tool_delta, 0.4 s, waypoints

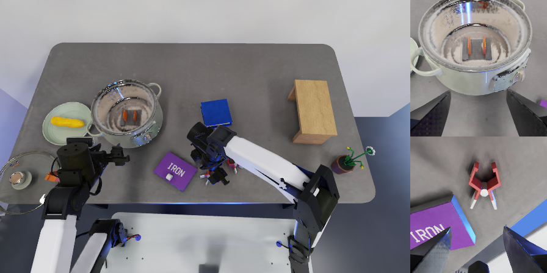R -1 766 213, -19 98 -10, 60 3 -80, 52. L -289 652 260, 0 65 76, 100 0 1, 56. Camera 855, 0 91 41, 100 0 0

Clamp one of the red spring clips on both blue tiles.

R503505512497500502500 L501500500500500500501
